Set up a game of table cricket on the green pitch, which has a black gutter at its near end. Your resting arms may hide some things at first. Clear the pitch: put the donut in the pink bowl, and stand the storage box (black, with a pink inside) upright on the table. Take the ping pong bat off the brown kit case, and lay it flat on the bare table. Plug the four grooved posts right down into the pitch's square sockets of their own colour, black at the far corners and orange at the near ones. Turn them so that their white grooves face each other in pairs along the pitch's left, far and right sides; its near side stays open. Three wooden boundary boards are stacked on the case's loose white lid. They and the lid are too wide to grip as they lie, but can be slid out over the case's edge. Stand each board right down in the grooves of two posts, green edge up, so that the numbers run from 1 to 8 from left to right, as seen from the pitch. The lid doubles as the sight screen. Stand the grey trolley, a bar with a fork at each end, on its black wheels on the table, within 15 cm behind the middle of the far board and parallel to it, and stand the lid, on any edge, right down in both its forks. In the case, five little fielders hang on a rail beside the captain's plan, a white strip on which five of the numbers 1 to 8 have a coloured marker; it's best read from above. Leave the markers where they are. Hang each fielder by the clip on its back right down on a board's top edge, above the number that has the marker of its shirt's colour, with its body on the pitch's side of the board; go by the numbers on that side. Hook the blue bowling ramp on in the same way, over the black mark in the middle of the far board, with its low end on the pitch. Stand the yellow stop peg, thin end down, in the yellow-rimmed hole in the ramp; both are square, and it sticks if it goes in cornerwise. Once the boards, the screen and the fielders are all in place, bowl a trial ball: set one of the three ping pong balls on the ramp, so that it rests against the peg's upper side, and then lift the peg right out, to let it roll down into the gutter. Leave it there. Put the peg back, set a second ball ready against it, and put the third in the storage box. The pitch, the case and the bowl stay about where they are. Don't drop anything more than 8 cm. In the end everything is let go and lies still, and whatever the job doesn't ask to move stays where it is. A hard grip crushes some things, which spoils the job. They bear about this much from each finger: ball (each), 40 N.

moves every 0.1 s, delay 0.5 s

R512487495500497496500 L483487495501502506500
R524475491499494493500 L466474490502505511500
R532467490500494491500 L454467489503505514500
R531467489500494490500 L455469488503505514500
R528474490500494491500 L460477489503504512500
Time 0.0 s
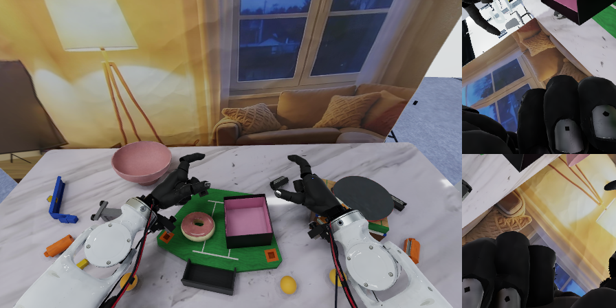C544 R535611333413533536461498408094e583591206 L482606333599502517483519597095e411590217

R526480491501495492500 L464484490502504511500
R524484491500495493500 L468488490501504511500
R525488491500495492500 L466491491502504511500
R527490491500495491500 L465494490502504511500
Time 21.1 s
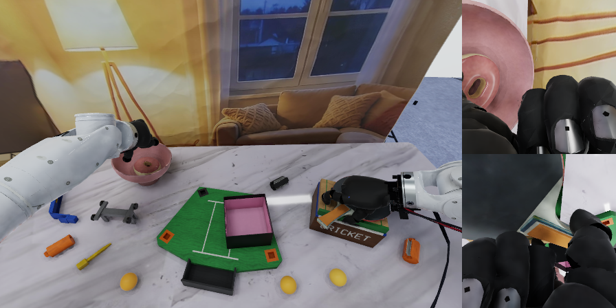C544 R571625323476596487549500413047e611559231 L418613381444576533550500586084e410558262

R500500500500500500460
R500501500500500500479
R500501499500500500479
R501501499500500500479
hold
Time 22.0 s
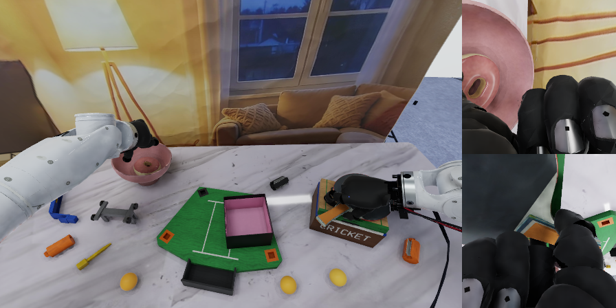C544 R571624323476596487549500413025e612558230 L418613381444576533550500586084e410558262

R482471494501506500490
R470476490503508502490
R465490487503512503490
R470500485501509502490
R476496485501511503490
R480492488502516504490
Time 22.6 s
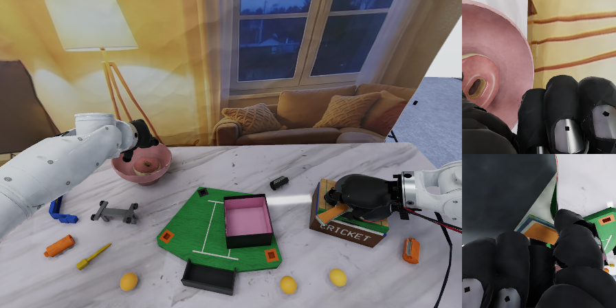C544 R569620322476596488544500410025e614557227 L418613381444576533550500586084e410558262

R484492485502516503490
R488492485501517503490
R497493487500517503490
R502494488500517503490
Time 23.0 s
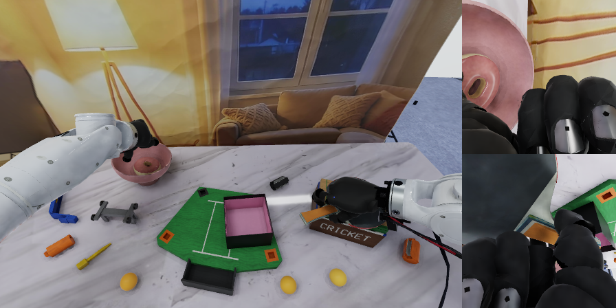C544 R559618318472596495529503404025e617553221 L418613381444576533550500586084e410558262

R509496489499518501490
R511498488499517501490
R515502487499517501490
R520506486498518500490
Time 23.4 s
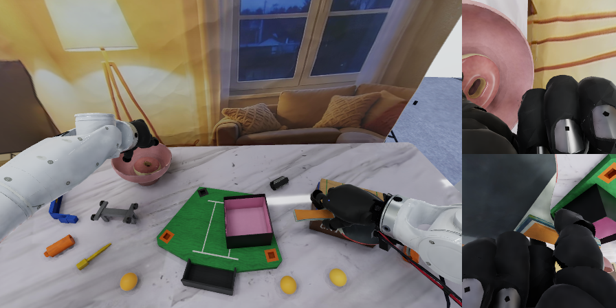C544 R555616313468594506499505400025e621548214 L418613381444576533550500586084e410558262

R523510485498517499490
R523513484498516499490
R514509489498510500490
R512514490498508500490
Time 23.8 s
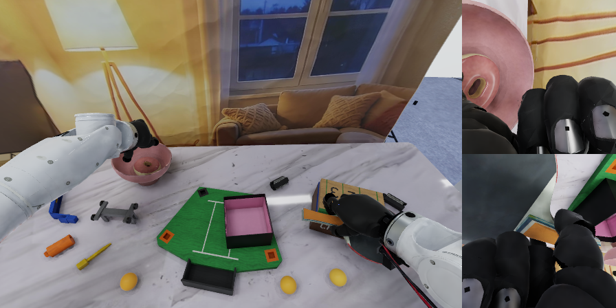C544 R562616308469594513471504404025e622543211 L418613381444576533550500586084e410558262

R517519489499510499490
R518525486498511499490
R516527487498510499490
R515529488498509499490
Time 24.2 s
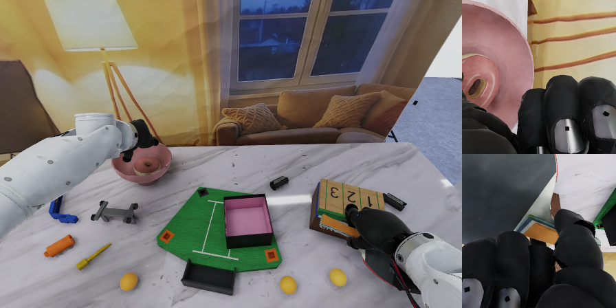C544 R571621303474595516451501413025e623541209 L418613381444576533550500586084e410558262

R514528488498508499490
R509519492499506500490
R505517496499503500490
R502517499500502500490
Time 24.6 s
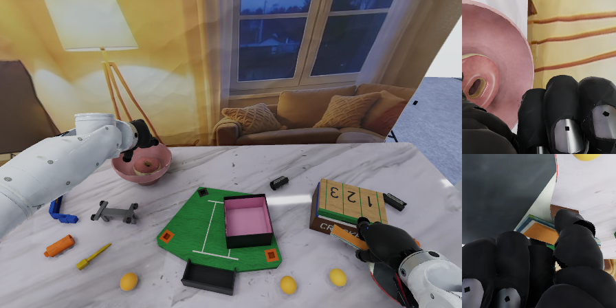C544 R579629298478596518438501421025e622543207 L418613381444576533550500586084e410558262

R501516499
R501513499500501501490
R501510500
R500507501501501500490
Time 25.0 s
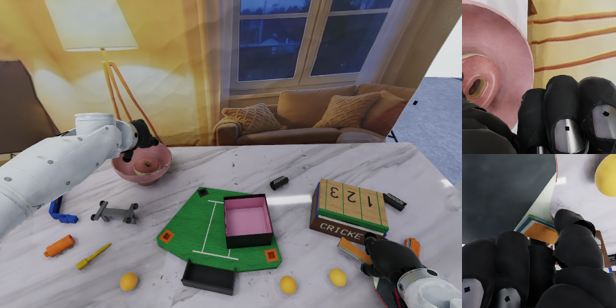C544 R583639294481597518432500427025e621548206 L418613381444576533550500586084e410558262

R499506501
R499507500500501500490
R500507500
R500506501
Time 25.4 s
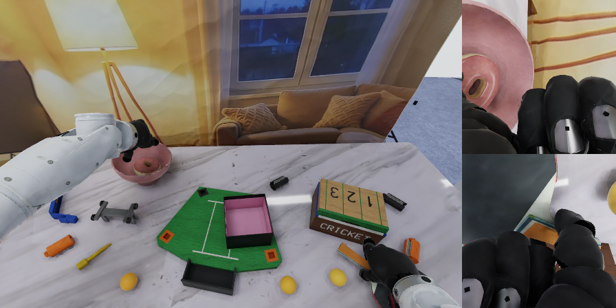C544 R585645293482597517430499428025e620552206 L418613381444576533550500586084e410558262

R499502502
R498499502
R498498502
R498498503
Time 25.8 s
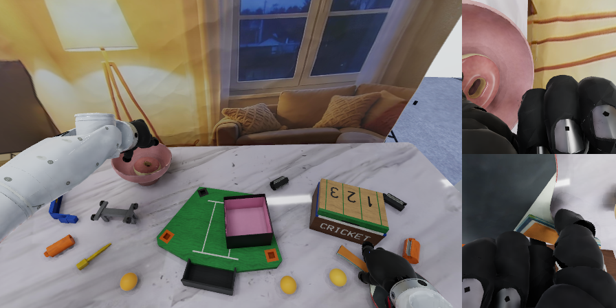C544 R585648293482597517430500429025e619554206 L418613381444576533550500586084e410558262

R498498502
R498498502
R498499502
R498499502
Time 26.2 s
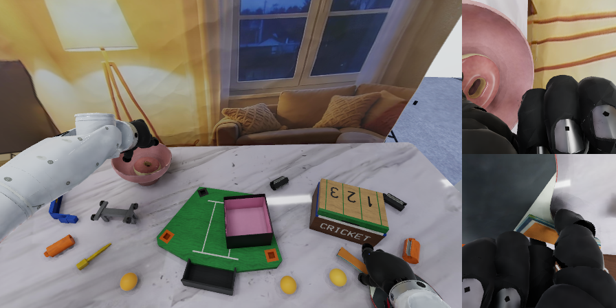C544 R585649293482597517430500429025e618555206 L418613381444576533550500586084e410558262

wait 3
R500500500500501500525
R500500500500501500525
R500500500500500500517
hold
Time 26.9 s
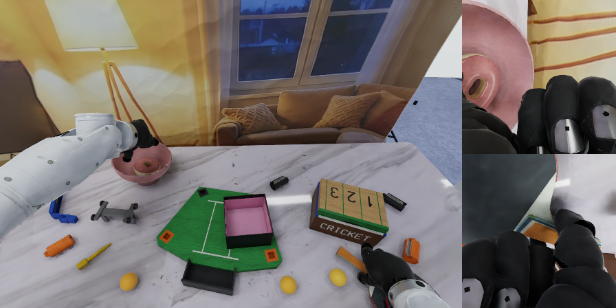C544 R585649293482597518430500429025e618555206 L418613381444576533550500586084e410558262

hold
hold
hold
hold
hold
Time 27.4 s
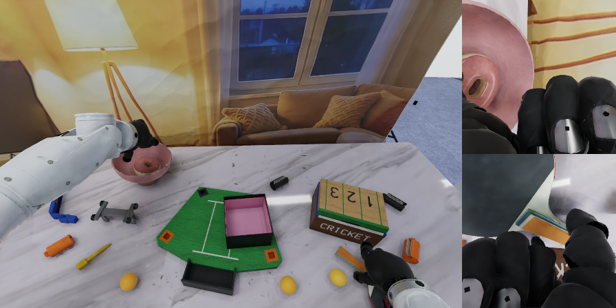C544 R585649293482597518429500429043e619555206 L418613381444576533550500586084e410558262

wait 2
R493481501500498500500
R485461503500496499500
R475463507500492498500
R468474509500490497500
R466481507500490498500
R477488505500494500500
R478490505500494499500
R471487505500491497500
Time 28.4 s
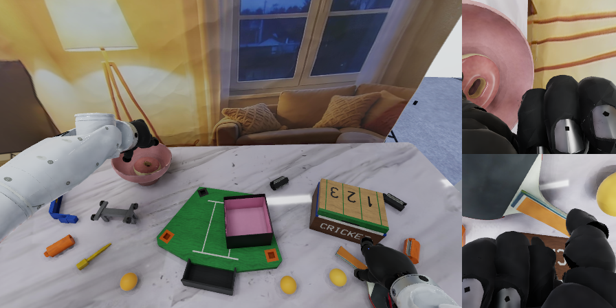C544 R580638294483597516434501425043e620551207 L418613381444576533550500586084e410558262

R464484507500490498500
R477489505500494499500
R476490505500494499500
R470489506499491498500
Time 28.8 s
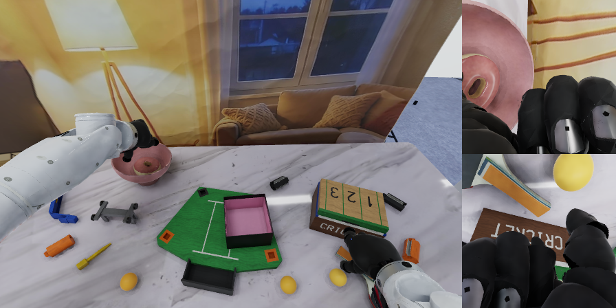C544 R570633296486598513443503418043e620551210 L418613381444576533550500586084e410558262

R463486508500489498500
R476490506500493499500e493513505
R475492505500493499500e492515505
R470492505500491498500
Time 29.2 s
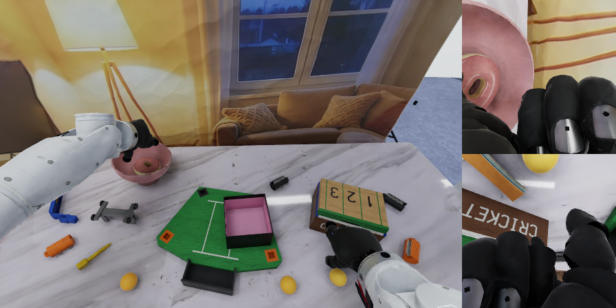C544 R560629298488599511452504412043e618554214 L418613381444576533550500586084e410558262

R463490507499489498500
R476492505500493499500
R476493506501494499500
R469495506499491497500
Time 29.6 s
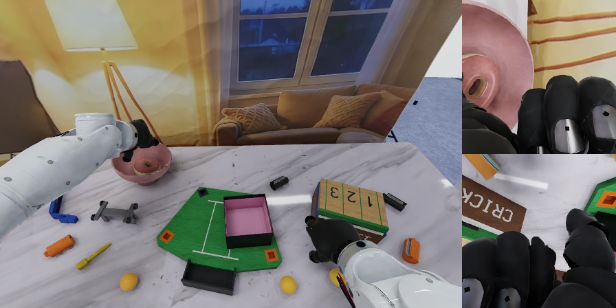C544 R549625300491599508464504407043e615559218 L418613381444576533550500586084e410558262

R462493508499488498500
R477494507500493499500e488511510
R477496506500494498500e486512511
R471497505499491497500
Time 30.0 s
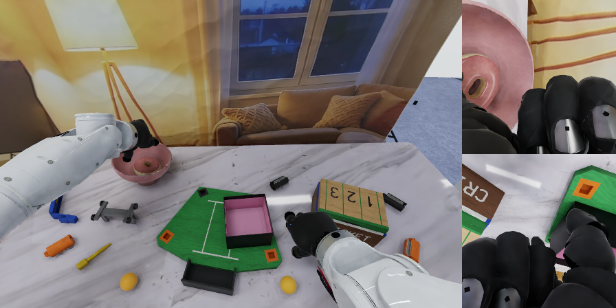C544 R538622302493600507475505403043e611563224 L418613381444576533550500586085e410558262

R468496506500490498500
R476497506500493499500
R481502504500495499500
R485505504500496498500
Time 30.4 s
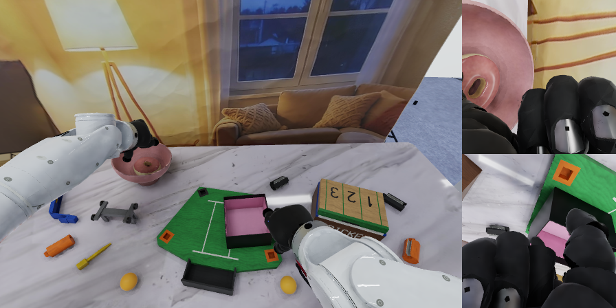C544 R526621304496600504487503401043e606567230 L418613381444576533550500586085e410558262

R487507502500496498500
R489505503500497499500
R491504502500497500500
R493503502
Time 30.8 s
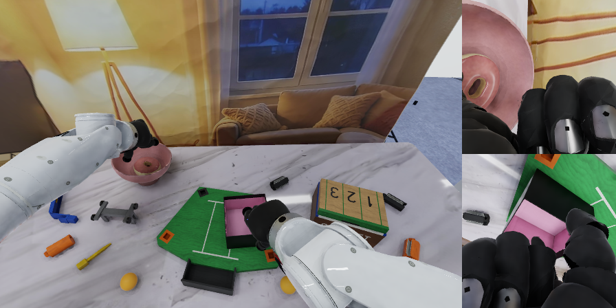C544 R516620307498600503499503400043e600570236 L418613381444576533550500586085e410558262

R493504501500498499500
R492503501
R492503501500498500500
R495502501
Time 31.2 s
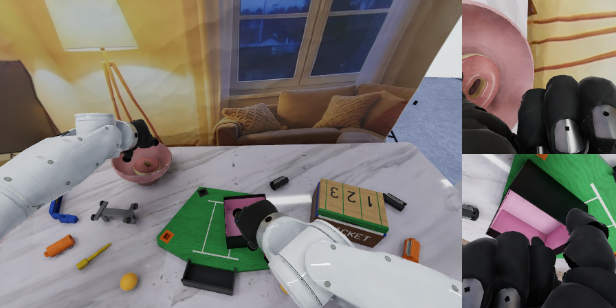C544 R512622307500600503503503400043e597572238 L418613381444576533550500586085e410558262

R498501501
hold
hold
hold
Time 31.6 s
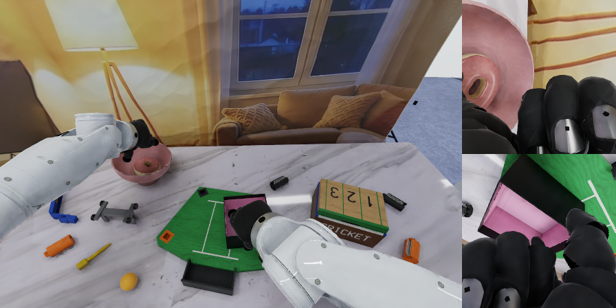C544 R509624308500600503506503400043e595573239 L418613381444576533550500586085e410558262

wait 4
R499507500499500499491
R498513501499500499491
R499514501
R500509500
R500508499499501499500
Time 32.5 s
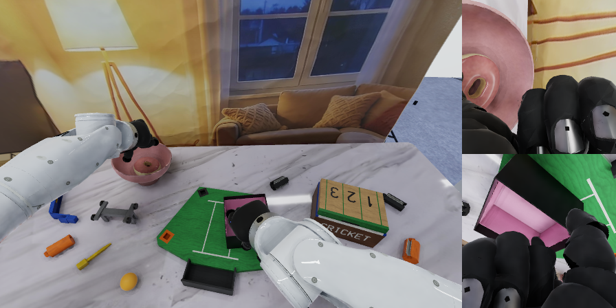C544 R509624308500600503506503400043e595573240 L418613381444576533550500586085e410558262

R499507500
R500509500
R500509500
R500508500499500499500
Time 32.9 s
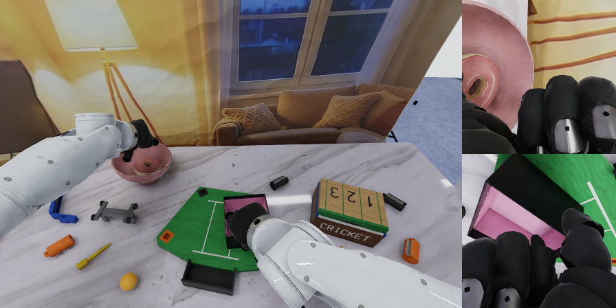C544 R508629309501600502506502400037e593574240 L418613381444576533550500586085e410558262

R500508500
R500505500
R500502499
hold
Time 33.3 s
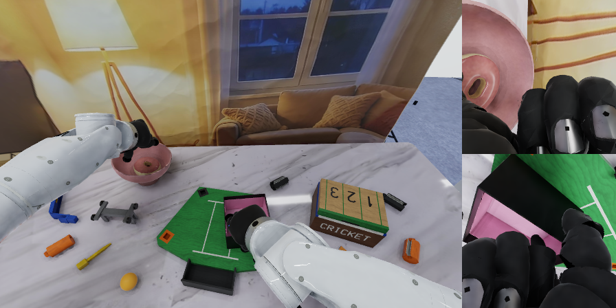C544 R508631309501600502506502400037e592575240 L418613381444576533550500586085e410558262

hold
hold
R500501499500501499464
R500500500500501499464
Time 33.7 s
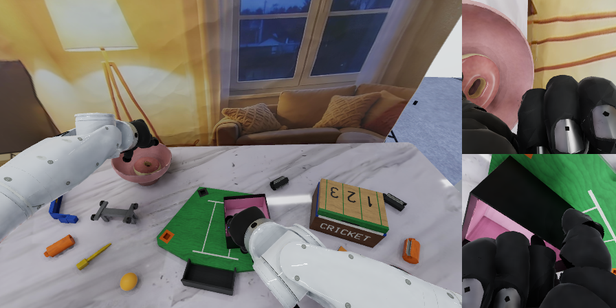C544 R508633309502600501506501400037e591576240 L418613381444576533550500586085e410558262

hold
hold
hold
hold
hold
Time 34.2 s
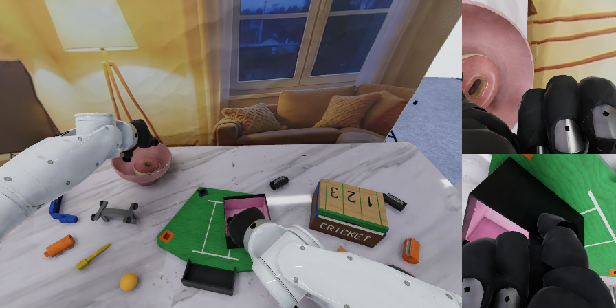C544 R508633309503600501505501400002e591576240 L418613381444576533550500586085e410558262

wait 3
R504481506501501500500
R508462512501503500500
R513462524503505500500
R516473531504507500500
R519482531503508500500
R512488520502505500500
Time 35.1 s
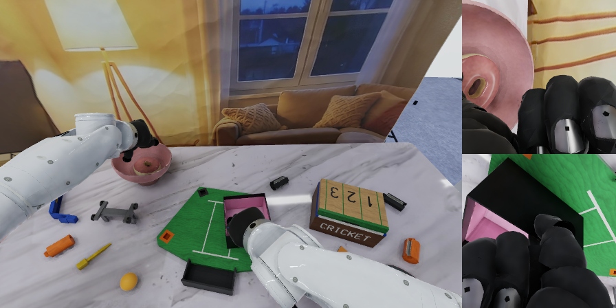C544 R508633309503600500505500400000e591575241 L418613381444576533550500586085e410558262

R513488519502505500500
R517485523501507500500
R521480529502508500500
R513486520502505500500
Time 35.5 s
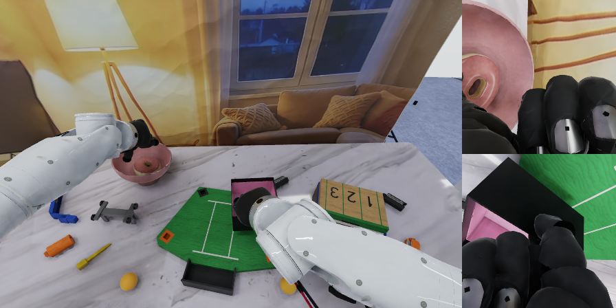C544 R513621317504600502498502400000e593572244 L418613381444576533550500586085e410558262

R514487518502505500500
R518485521502507500500
R522480527502509500500
R514487518501505500500
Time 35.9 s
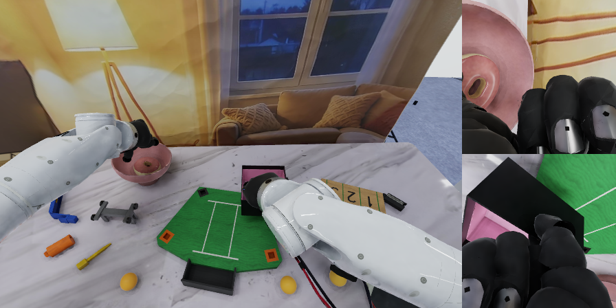C544 R520615327505600504488504401000e593570246 L418613381444576533550500586085e410558262

R514486517502505501500
R519485520502507501500
R525480525502509500500
R517487516501506500500
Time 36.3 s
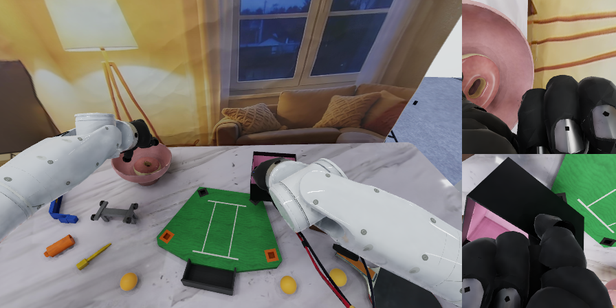C544 R527610334506600505479506402000e593567248 L418613381444576533550500586085e410558262

R516487516501506501500
R522486518501507501500
R528482523502509501500
R518488515501506500500
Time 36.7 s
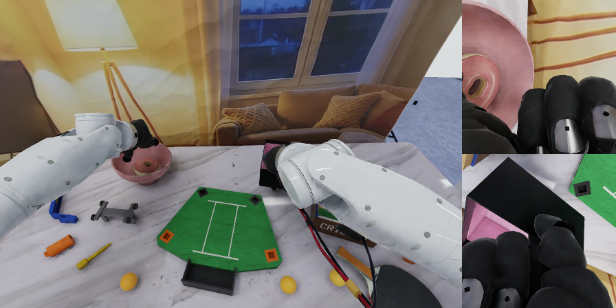C544 R534605342506600505470507405000e593565250 L418613381444576533550500586085e410558262

R520490514501507501500
R525488516500508501500e498498503
R531486519500510501500
R518490513501506501500
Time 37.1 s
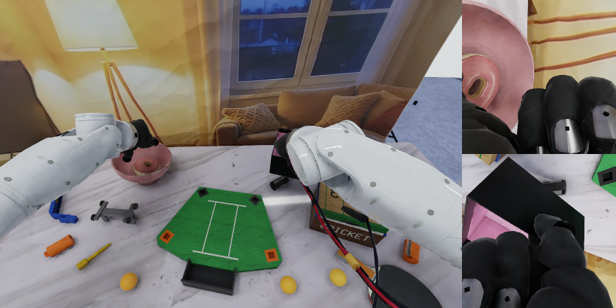C544 R540601347506600506463507407000e593563252 L418613381444576533550500586085e410558262

R520496511501507501500
R528499513500510502500
R535499516500512502500
R521498510500507502500
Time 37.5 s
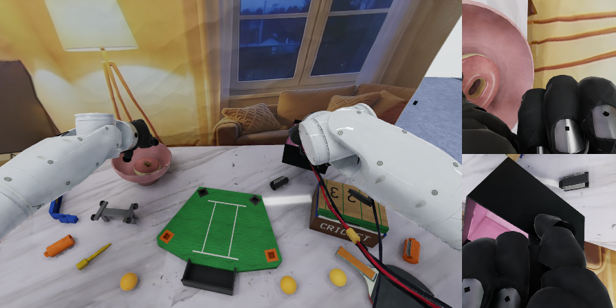C544 R550598353506600505453507412000e592562254 L418613381444576533550500586085e410558262

R518507507500505502500
R523516508500507502500
R529522507499510502500
R521528505499507502500
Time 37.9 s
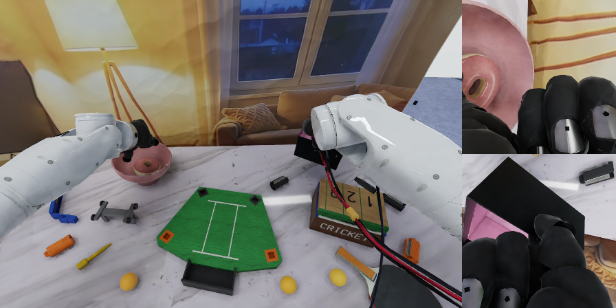C544 R562597358505600503441505419000e592561255 L418613381444576533550500586085e410558262

R514532503499505501500
R511536500499504501500
R506522500
R507523499499503501500
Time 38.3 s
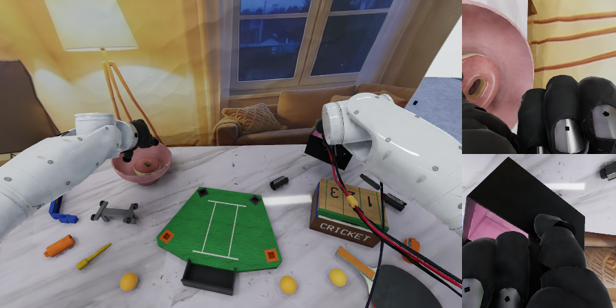C544 R571602361502600503433503426000e591562255 L418613381444576533550500586085e410558262

R508528502500503501500
R510534500499503501500
R507523499499503501500
R504518500
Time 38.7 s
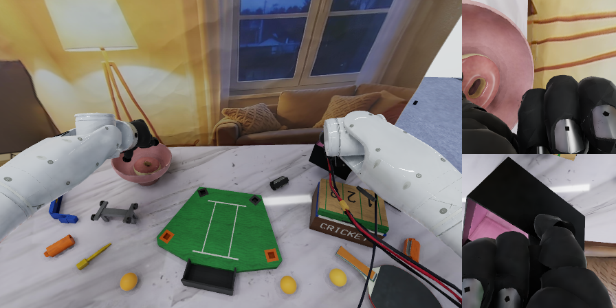C544 R575614362501600501429502429000e588565254 L418613381444576533550500586085e410558262

R502517501
R502518499
R502514500
R501511500
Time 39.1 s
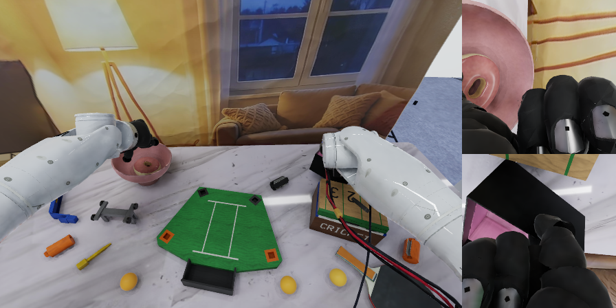C544 R578625362500600500427500432000e585568254 L418613381444576533550500586085e410558262

R501509500
R501508500500501501500
R501507500
R501507501
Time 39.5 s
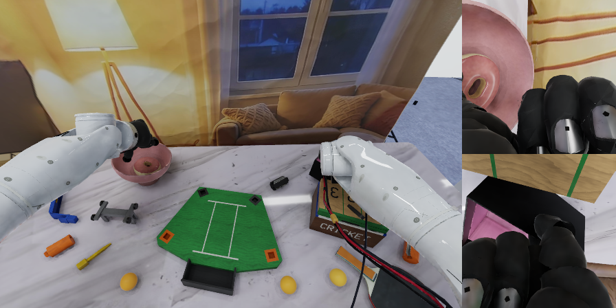C544 R579631362500600501426501432000e582570254 L418613381444576533550500586085e410558262

R501507501
R501504500
hold
hold
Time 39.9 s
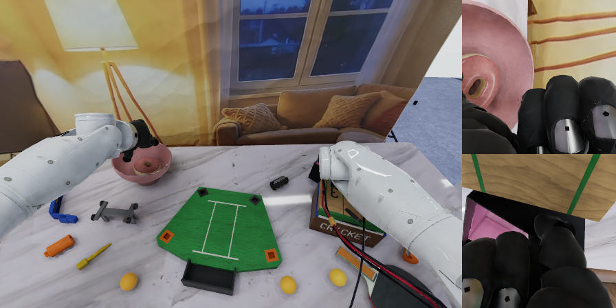C544 R579634362500600501426500433000e581570255 L418613381444576533550500586085e410558262

hold
R500501499499500500536
R500501500499500500536
R500500501500500500520
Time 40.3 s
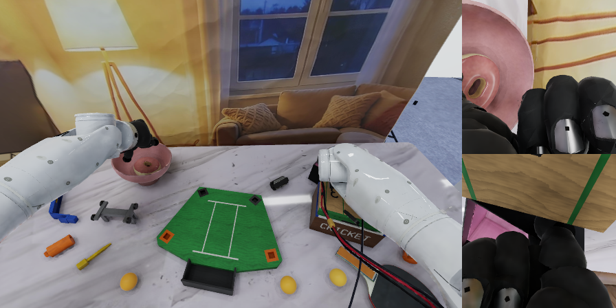C544 R579636363500600501426500433000e580571255 L418613381444576533550500586085e410558262

hold
hold
hold
hold
hold
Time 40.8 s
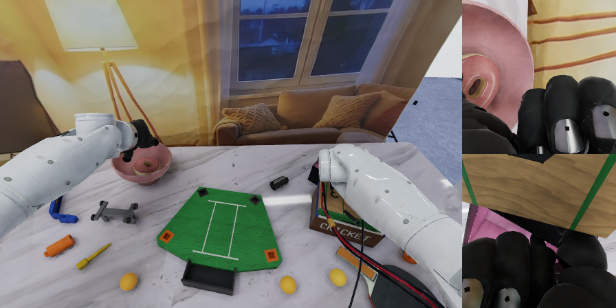C544 R579637362499600500426500433033e580571255 L418613381444576533550500586085e410558262

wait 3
R504479498500500500515
R508457497500500500515
R521449496501501501507
R529453492
R536472489501501502500
R536488489
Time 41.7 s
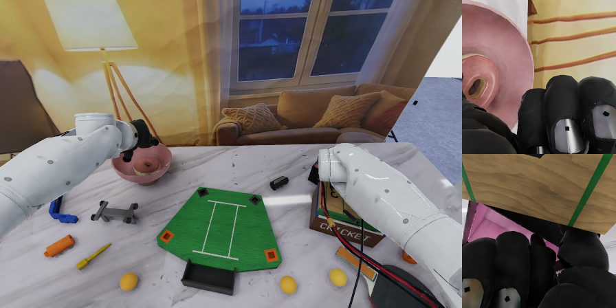C544 R579634362499600499426498433041e582569254 L418613381444576533550500586085e410558262

R536499486500501501500
R535502485500501502500
R536504485
R537506485501501501500
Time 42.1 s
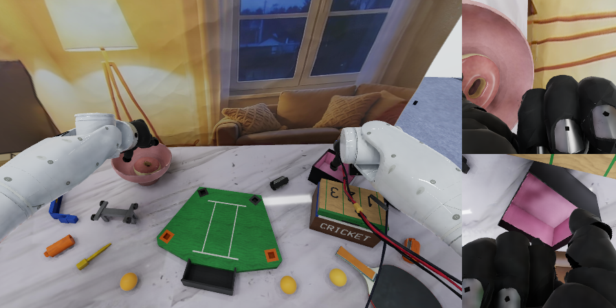C544 R587618359497600500425498434047e592566251 L418613381444576533550500586085e410558262

R536505485502501501500
R536504484502502501500
R536504484
R536506484502501500500
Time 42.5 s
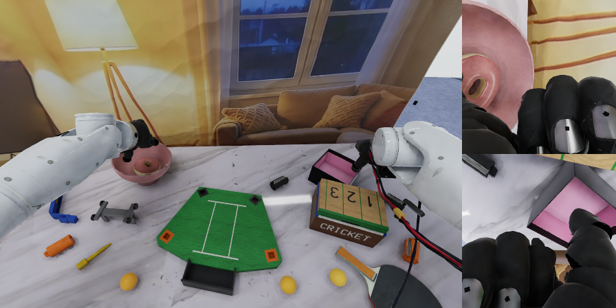C544 R602617353494600500425496434047e601564243 L418613381444576533550500586085e410558262

R537508484503501501500
R537510483
R532517485501501500500
R527524488502501499500
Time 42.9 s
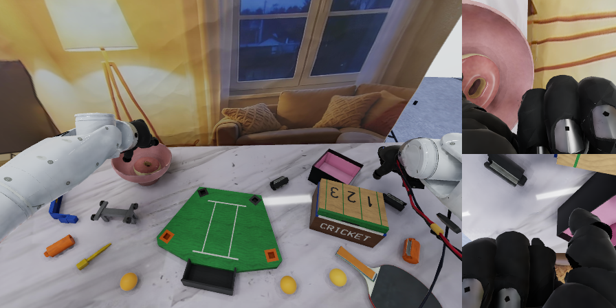C544 R616619348492600503425496435047e606563236 L418613381444576533550500586085e410558262

R522528488501501500500
R514519491
R508516495
R506516498
